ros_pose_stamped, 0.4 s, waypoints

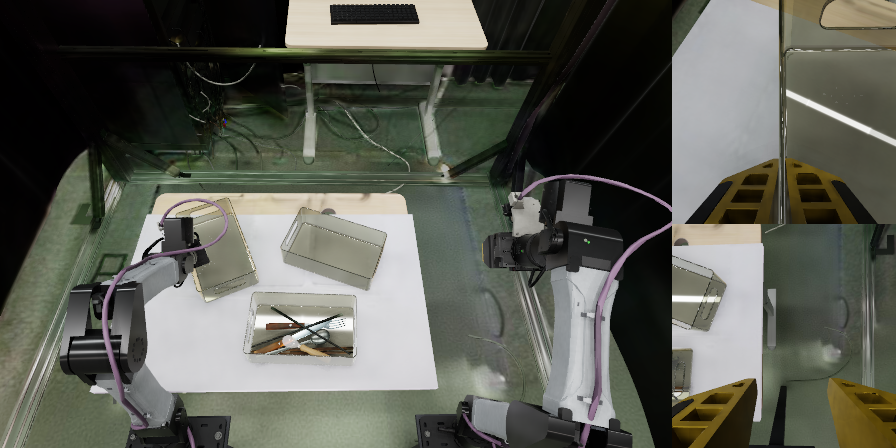R 277 -350 319, 49 1 -87, 1 -100 -1, 46. L 421 361 65, 57 25 -78, 41 -91 1, 3. Camera -103 -1 959, 57 -3 -82, -1 -100 3
right_pose: {position: {x: 0.2769, y: -0.3502, z: 0.3194}, orientation: {x: -0.968, y: -0.003, z: -0.251, w: 0.004}}
right_gripper: {position: 0.0457}
left_pose: {position: {x: 0.4214, y: 0.3611, z: 0.0653}, orientation: {x: -0.922, y: -0.198, z: -0.326, w: 0.067}}
left_gripper: {position: 0.0028}

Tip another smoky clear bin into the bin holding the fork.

right_pose: {position: {x: 0.2767, y: -0.3504, z: 0.3192}, orientation: {x: -0.968, y: -0.003, z: -0.251, w: 0.003}}
right_gripper: {position: 0.0459}
left_pose: {position: {x: 0.4150, y: 0.3628, z: 0.0567}, orientation: {x: -0.924, y: -0.212, z: -0.312, w: 0.067}}
left_gripper: {position: 0.0000}
